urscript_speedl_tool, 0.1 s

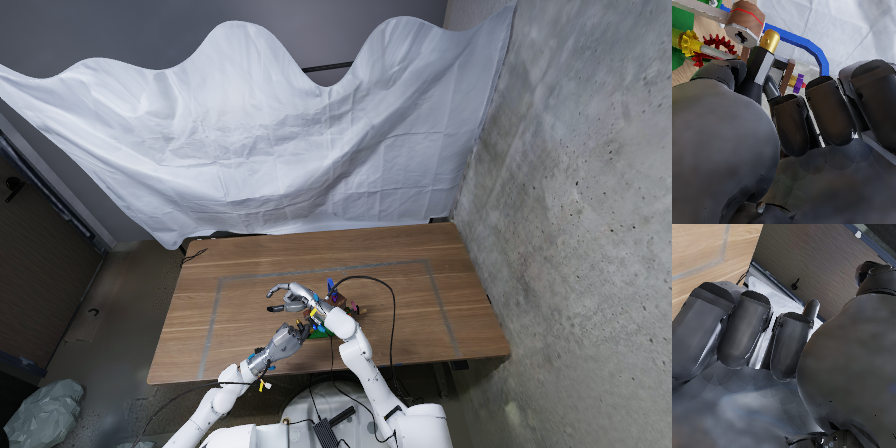R -249 949 496, -90 35 -27, 19 -24 -95, 43, tips -73 -139 221, -72 -192 222, -31 -144 124, -10 -148 121, 4 -149 111. L -160 1119 478, 27 48 83, 59 -77 25, 16, tips -48 147 223, -46 173 224, -23 143 133, -4 147 129, 11 154 118. Camera 1311, -2 75 67, 100 3 0

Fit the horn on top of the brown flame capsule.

speedl(in_tool([0.114, 0.042, -0.075, 0.13, -0.15, -0.14]), a=5) # right
rq_move(135) # right
set_thumb([0.000, 0.000, 0.000]) # right
set_index([0.000, 0.000, 0.000]) # right
set_middle([0.000, 0.000, 0.000]) # right
set_ring([0.000, 0.000, 0.000]) # right
set_little([0.000, 0.000, 0.000]) # right
speedl(in_tool([-0.108, -0.005, 0.021, 0.13, -0.44, 0.11]), a=5) # left
rq_move(255) # left
set_thumb([0.000, 0.000, 0.000]) # left
set_index([0.000, 0.000, 0.000]) # left
set_middle([0.000, 0.000, 0.000]) # left
set_ring([0.000, 0.000, 0.000]) # left
set_little([0.000, 0.000, 0.000]) # left
